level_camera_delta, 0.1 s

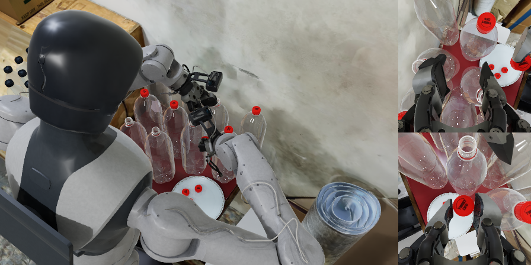R 20 1032 681, -37 69 62, 85 -1 52, 29. L 34 1003 778, 65 73 -20, -29 0 -96, 43. Camera 1356, 0 82 57, 100 0 0

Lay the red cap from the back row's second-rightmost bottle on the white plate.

R494537485499504501471 L511504493503515508501
